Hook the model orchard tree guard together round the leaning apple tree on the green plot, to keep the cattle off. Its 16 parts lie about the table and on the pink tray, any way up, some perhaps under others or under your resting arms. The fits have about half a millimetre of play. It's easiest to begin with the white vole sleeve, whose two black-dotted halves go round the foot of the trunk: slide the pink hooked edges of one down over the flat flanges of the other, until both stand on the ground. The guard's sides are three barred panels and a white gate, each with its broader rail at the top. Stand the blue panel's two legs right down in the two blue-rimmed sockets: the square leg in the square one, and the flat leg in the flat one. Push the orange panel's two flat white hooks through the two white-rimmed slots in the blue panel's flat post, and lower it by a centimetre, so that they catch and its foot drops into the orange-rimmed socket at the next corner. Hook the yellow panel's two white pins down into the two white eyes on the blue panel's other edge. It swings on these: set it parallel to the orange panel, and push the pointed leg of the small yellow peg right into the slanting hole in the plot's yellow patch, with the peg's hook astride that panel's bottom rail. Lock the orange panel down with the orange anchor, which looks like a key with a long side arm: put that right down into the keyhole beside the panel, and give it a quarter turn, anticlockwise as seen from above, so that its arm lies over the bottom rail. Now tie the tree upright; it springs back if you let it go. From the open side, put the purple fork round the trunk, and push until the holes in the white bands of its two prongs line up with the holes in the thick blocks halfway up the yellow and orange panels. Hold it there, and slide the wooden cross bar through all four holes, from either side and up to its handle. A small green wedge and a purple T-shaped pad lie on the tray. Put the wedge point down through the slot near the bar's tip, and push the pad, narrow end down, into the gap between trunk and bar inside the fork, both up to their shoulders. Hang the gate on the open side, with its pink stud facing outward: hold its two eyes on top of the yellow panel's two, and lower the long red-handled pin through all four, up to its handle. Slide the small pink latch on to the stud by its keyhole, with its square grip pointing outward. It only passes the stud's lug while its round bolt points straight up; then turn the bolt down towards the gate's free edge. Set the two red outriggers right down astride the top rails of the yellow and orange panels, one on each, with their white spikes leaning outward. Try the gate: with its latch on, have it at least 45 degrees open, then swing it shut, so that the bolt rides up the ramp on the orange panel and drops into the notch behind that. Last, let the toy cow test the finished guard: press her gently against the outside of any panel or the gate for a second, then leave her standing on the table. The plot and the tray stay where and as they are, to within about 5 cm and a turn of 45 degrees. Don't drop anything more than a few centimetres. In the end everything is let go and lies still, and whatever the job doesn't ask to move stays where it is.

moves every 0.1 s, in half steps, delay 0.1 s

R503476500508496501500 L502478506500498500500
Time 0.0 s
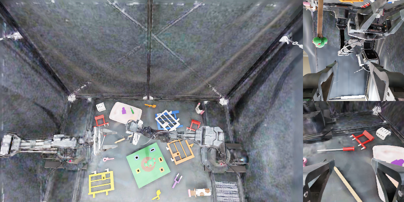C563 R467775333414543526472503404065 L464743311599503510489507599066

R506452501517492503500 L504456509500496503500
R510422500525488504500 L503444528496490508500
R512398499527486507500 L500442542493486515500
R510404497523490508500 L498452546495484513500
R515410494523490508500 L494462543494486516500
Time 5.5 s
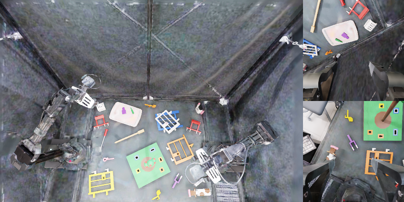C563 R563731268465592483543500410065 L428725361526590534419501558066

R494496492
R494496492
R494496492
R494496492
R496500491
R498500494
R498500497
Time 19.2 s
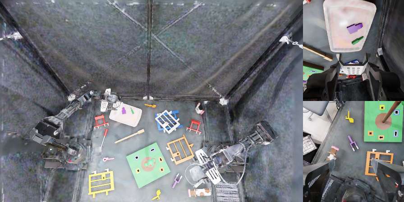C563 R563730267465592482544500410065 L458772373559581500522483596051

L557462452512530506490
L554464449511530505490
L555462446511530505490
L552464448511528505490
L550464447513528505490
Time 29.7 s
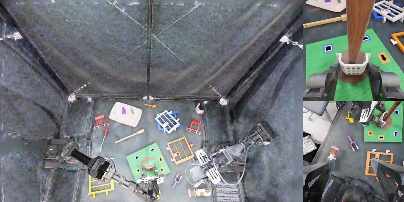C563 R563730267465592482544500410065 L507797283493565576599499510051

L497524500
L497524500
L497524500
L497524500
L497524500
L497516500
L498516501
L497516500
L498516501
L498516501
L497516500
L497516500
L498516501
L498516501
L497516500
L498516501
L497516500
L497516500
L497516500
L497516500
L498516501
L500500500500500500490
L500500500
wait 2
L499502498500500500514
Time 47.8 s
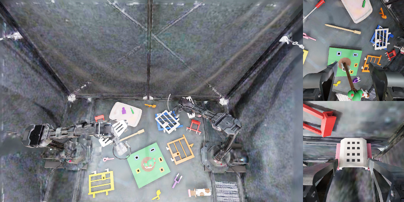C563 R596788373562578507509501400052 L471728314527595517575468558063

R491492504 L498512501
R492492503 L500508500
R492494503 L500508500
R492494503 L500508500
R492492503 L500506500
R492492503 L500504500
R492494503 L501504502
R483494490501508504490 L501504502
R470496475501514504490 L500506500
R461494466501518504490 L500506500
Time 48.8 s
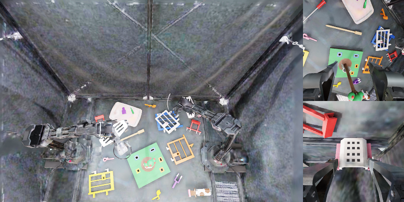C563 R594788371561579504504502400052 L471729314526595517575469558063

R460498462498518504490
R453500452498524504490
R446500442498530504490
R451500449497526502490
R449498446496524501490
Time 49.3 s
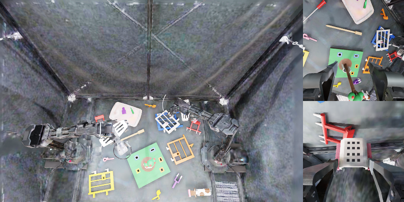C563 R586787362560580493486502401052 L471729314525595517576470558063

R447498440497528500490
R449498443497526500490
R446496442496526501490
R444494439496528501490
R445494441496526498490
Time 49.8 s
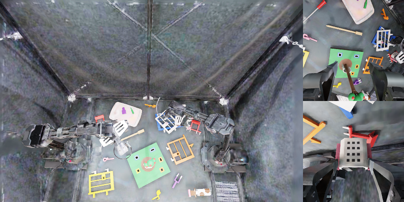C563 R575787348557579477462500407052 L471730314525595517576470558063

R441492441497526500490
R436490442499528498490
R438488444499526498490
R436488442498526501490
R434486442500526503490
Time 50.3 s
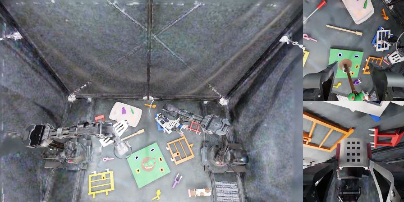C563 R563786336553577465443502418052 L471730314525595517576470558063

R433484445498526501490
R432484446500526503490
R428482448501526502490
R428482448501526502490
R428480448501526504490
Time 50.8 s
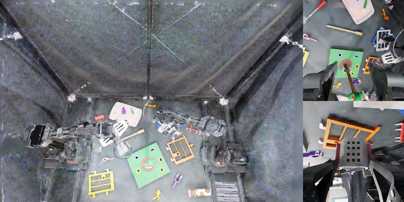C563 R549783325545577455426504433052 L471730314525595517576470558063

R427478449500528507490
R428476451502526506490
R426476452499526506490
R423472451500526507490
R427472454500526507490
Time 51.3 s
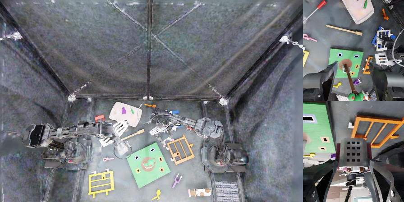C563 R534779315533579448413505452052 L471730314525595517576470558063

R428470451497526507490
R428468448497526507490
R430466450496526508490
R430466447495526506490
R433466445492524506490
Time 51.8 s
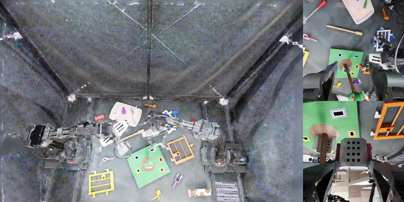C563 R520774305520579441404504472052 L471730314525595517576470558063

R440470447492522506490
R453474458495516506490
R465486461495512503490
R473494465495510503490
R474498467495508503490
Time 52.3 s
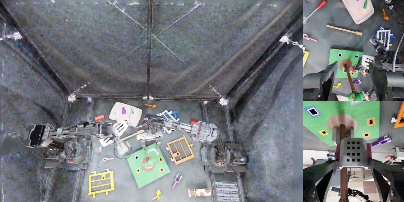C563 R511771297511576437401503486052 L471730314525595517576470558063

R479500471495506503490
R484500474495504503490
R488500477497504502490
R489502478
R490502475496504501490
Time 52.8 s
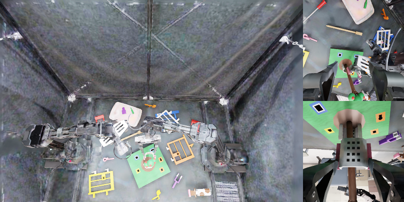C563 R508772293508576435401502490052 L471730314525595517576470558063

R490502475496504501490
R494500482
R497498485
R497496490
R499496491
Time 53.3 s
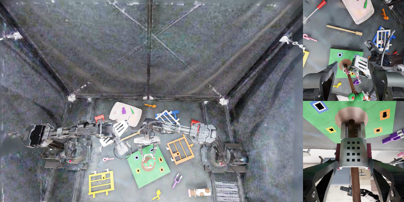C563 R506773291507575434400502492052 L471730314525595517576470558063

R499496491
R499494491
R499494491
R499494491
R499496491
R499496496
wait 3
R499502496
R501506492
R501506492
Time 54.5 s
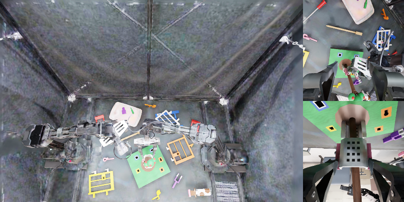C563 R506774290507574433400502492052 L471730314525595517576470558063

R502508489
R501508487
R500508490
R502506489502500503490
R502508489
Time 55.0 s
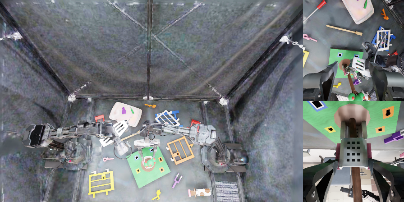C563 R506776288507574434400502493052 L471730314525595517576470558063

R500502493
R500498497
R502500499
R503502500
R500502500
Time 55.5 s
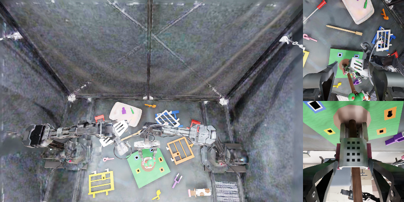C563 R506778287506575434400502493052 L471730314525595517576470558063

R500500500
R500500500
hold
hold
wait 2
R503502500
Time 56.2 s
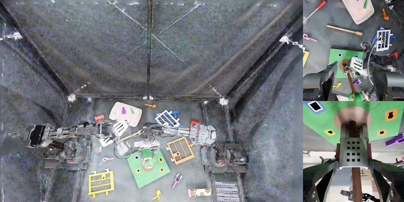C563 R506779287506575434400502493052 L471730314525595517576470558063

R503504500
R503506500
R500506500
R500510500
R500514500
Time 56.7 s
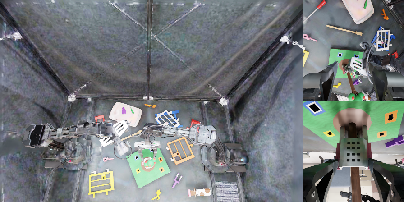C563 R507780287506575434400501493052 L471730314525595517576470558063

R502514499
R500514500
R500518500
R500518500
R500520500
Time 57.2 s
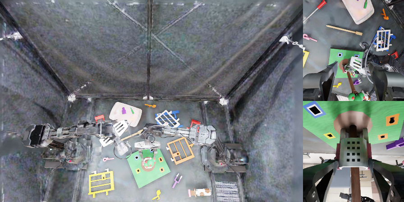C563 R507783287505575434400500493052 L471730314525595517576470558063

R500524500
R502522499
R501522502
R500522500
R502520499
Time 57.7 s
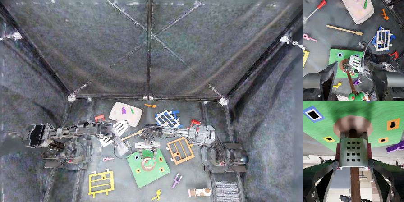C563 R507786287505575435400500492052 L471730314525595517576470558063

R502522499
R502524499
R500520500
R500522500
R502524499
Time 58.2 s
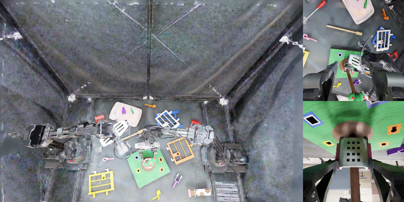C563 R507789287505576435400500492052 L471730314525595517576470558063

R502522499
R502520499
R502520499
R502520499
R502520499
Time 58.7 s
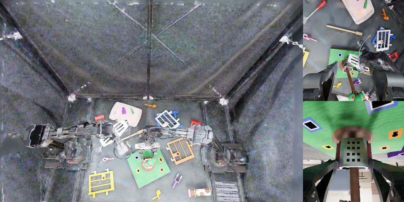C563 R507791287505576435400500492052 L471730314525595517576470558063

R500518500
R502518499
R502514499
R502510499
R502508499
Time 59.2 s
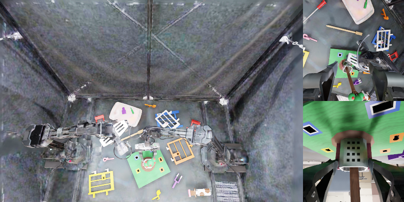C563 R507793287505576435400500492052 L471730314525595517576470558063

R502508499
R502508499
R500500500
R500500500500500500490
R498498501
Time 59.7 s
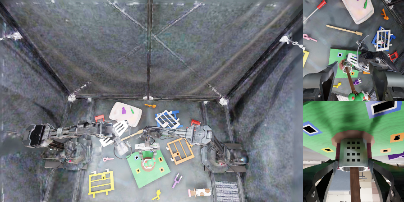C563 R506793287505575434400500493052 L471730314525595517576470558063

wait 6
R498500501500500500514
R498498501500500500513
R500498503500500500511
R498496501
R498494501
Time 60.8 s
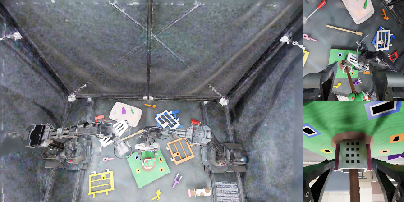C563 R507794287506575434400501492064 L471730314525595517576470558063

R497494502
R496494501
R497494502
R497494502
R497494502
R497494502
R497494502
R497494502
R497494502
R497494502
R497496502
R498496501
R498496501
R498496501
R498496501
R498496501
R498496501
R498496501
R498496501
R498496501
R498496501
R498496501
R498496501
R498496501
R498496501
R498496501
hold
R498476518
R498458536
R497438544
R498424548502500503500
R500420544
R509416530505496507500
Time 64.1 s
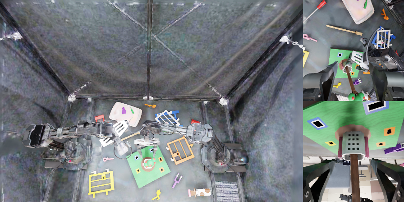C563 R506782294506575434400500491064 L471730314525595517576470558063

R518416519505492511500
R524414510507490513500
R519438506504494509500
R525440504505492511500
R532436504507490513500
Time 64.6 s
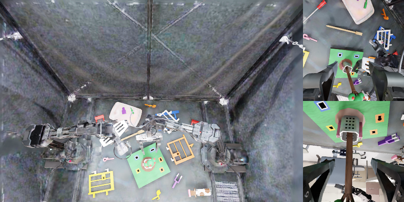C563 R510768296505577436401495486064 L471730314525595517576470558063

R540426498508486514500
R533450498506490508500
R537456490506488508500
R541452485505486511500
R549440479507484513500
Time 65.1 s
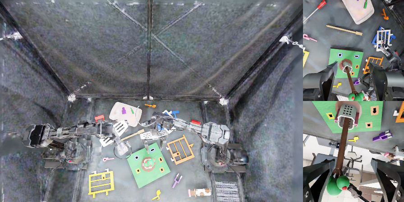C563 R516754296502580440404486478064 L471730314525595517576470558063

R538458480506488508500
R534462468505484511500
R533462457507480513500
R538454446506478515500
R529470457504484509500
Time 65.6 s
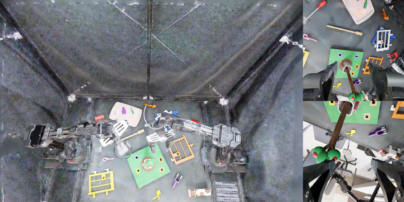C563 R524741289499583445410476465064 L471730314525595517576470558063

R520484449507484510500 L513504505499494498500
R517492438510482510500 L527508510498486497500
R517492421512478513500 L539510516497482495500
R513496439509484509500 L531502512495486493500
R514506441510486510500 L536502516496484491500
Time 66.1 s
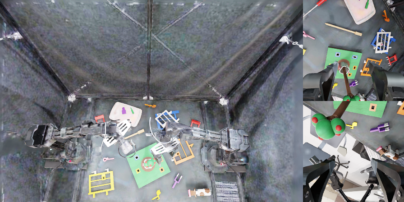C563 R528736277497586449417470454064 L475733315524596517571471564063

R515512435513486511500 L546506519496480491500
R516512420515484514500 L553510523493476490500
R512512437511488509500 L539504516494482492500
R514514441510488510500 L540504518496482491500
R516516437512488513500 L545508522496478491500
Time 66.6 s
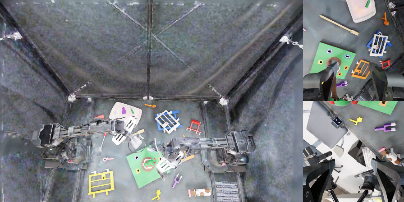C563 R531735263492590457426466442064 L484736320525595517559471575063

R521516423514484517500 L553512526495474489500
R517516441511488512500 L538504522496482491500
R507516473505494504500 L543508526495480489469
R499516496 L555514532493472487469
R497516502 L548512529495476489482
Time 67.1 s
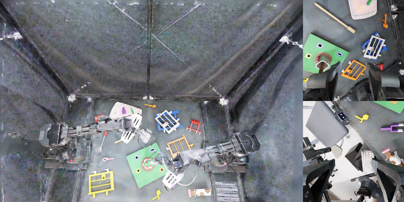C563 R535735252487591461434463435064 L492741324526595518546472585042

R497516502 L549514534493474487500
R497516502 L557518538492470486500
R497516502 L547514535495476489500
R497516502 L546516536495476489500
R497516502 L551520540492472486500
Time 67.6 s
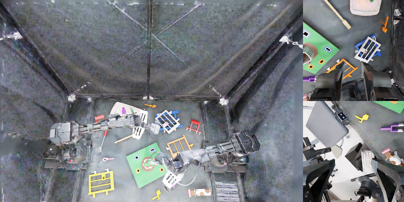C563 R534736252488591461434463435064 L502749332527595518524475594033

R497512502 L546514533493476487500
R497510502 L545518542495474486500
R496508501 L549522544494470485500
R497508500 L542516539495476486500
R497508500 L541518544495474486500
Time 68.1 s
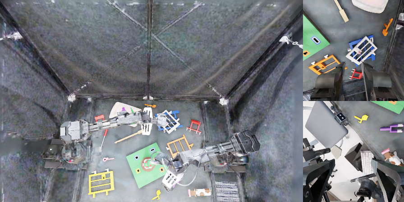C563 R534736252488591461433463435064 L512758340528594519503480598033

R497508500 L544522547492472486500
R497508500 L539518541495476486500
R497508500 L537520545495474486500
R498508501 L541522547494472485500
R498506501 L536520543495476486500
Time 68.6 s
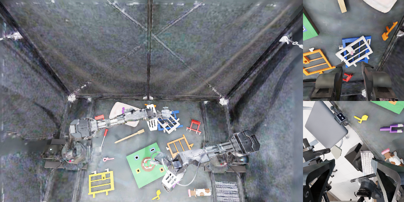C563 R534737252488591461433464435064 L519768348529594519481486597033

L534520547495476486500
L536524550495472486500
L534520547495474486500
L532524548497476485500
L532526551496474483500
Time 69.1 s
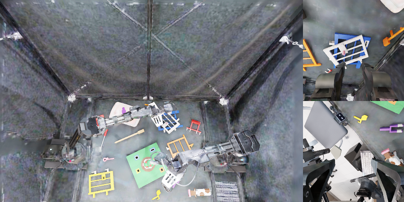C563 R534737252488591461433464435064 L524778357530593520463492593033

L531524549497476485500
L530524552497476485500
L530528552497474485500
L528526549497476485500
L520506535498484487500
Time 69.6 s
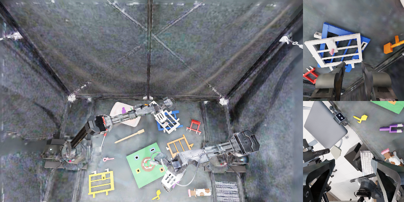C563 R534737252489592461433464435064 L529793367532592521444500583033

L520498528499490488500
L519498526500492490500
L519500523501492492500
L518492522503494490500
L517488520503494490500
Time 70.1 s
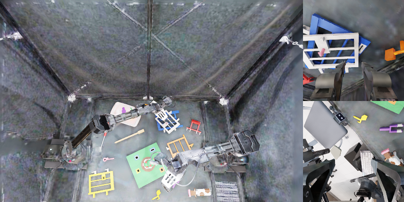C563 R534737252489592461433464435064 L531799371532592521439503579033

L516482518503496490500
L516482516503496490500
L516480518503496490500
L514482517501496492500
L514478517503496490500
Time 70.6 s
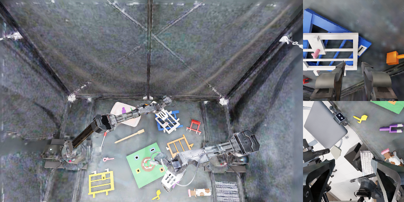C563 R534737252489592461433464435064 L532803373533592522436505577033

L514474512504498492500
L513468511504498492500
L511466509504500492500
L510468510503500493500
L510468507503500493500
L510466507504500495500
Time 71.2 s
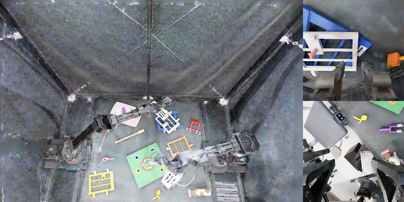C563 R534737252488592461433464435064 L533804374533592521435506576033

L509466509505500494500
L509466509505500494500
L510468507505500494500
L509468506503500493500
L509466509503500493500
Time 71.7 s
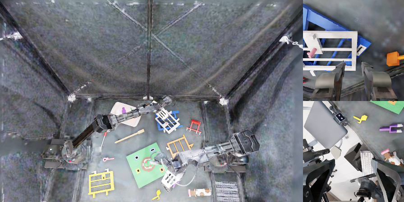C563 R534737252488592461433464435064 L533804375533592522435505576033

L509466506503500493500
L509466506505500494500
L509466506505500494500
L509468506504500495500
L507466507503500493500
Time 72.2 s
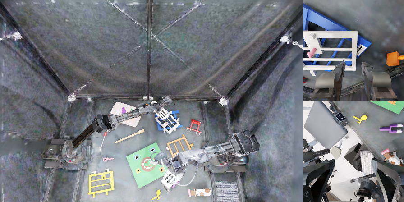C563 R534737252488592461433464435064 L533804375533592522435505576033

L507466507503500493500
L509466506504500492500
L509466506505500494500
L507466507504500495500
L506468505504500495500
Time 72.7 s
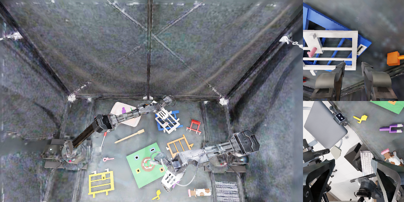C563 R534737252488592461433464435064 L533804375533592522435505576033

L509466506503500493500
L509466506503500493500
L509466506503500493500
L509466506505502494500
L511466505505502494500
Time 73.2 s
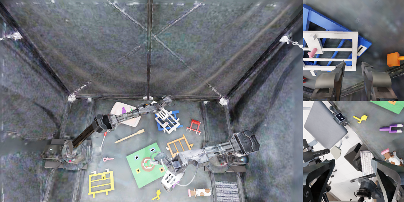C563 R534737252488592461433464435064 L533804374533592522435505576033

L509466506505500494500
L509466506504500495500
L507466507503500493500
L509468506503500493500
L509466506504500492500
L511466505504502492500
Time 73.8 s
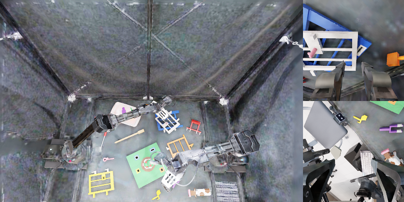C563 R534737252488592461433464435064 L533804374533592522435505575033

L509466506504500495500
L506468505504500495500
L509466506504500495500
L509466509505500494500
L509466509504500492500
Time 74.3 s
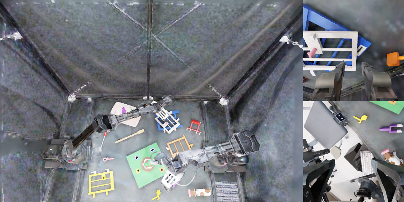C563 R534737252488592461433464435064 L533804375533592522435505575033

L507466507504500492500
L507466507504500495500
L505466504
L508466504504500495500
L510466507504500492500
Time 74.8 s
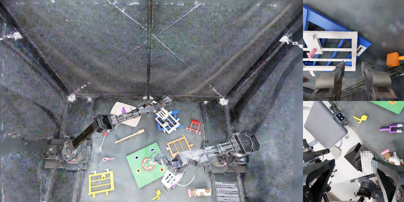C563 R534737252488592461433464435064 L533804375533592522435505576033

L509466506503500493500
L509466506503500493500
L509466506504502495500
L509466506505502494500
L509466506504500492500
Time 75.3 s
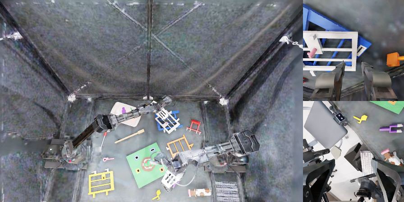C563 R534737252488592461433464435064 L533804374533592522435505575033

L509466506504500492500
L508466504504500495500
L506466505
L506468505504500495500
L507466507504500492500
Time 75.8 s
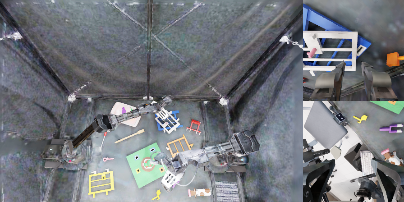C563 R534737252488592461433464435064 L533804375533592522435505575033

L507466507504500492500
L508466504504500495500
L508464504504500495500
L508466504504500495500
L510464507504500492500
